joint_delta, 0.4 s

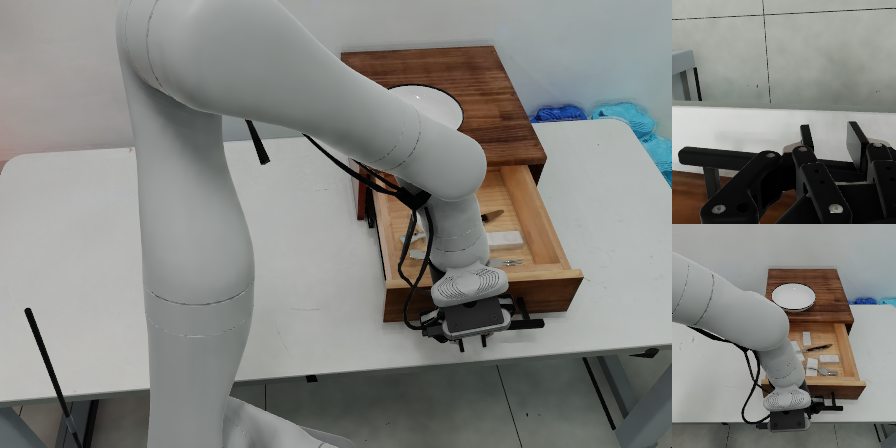R joints 77 89 299 117 179 -33 -128, 345 -102 68, 10 -23 -97, -42 87 -25, 31. Camera -179 -82 863, 63 24 -74, 36 -93 0

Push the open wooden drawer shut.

R426459447391458444452499
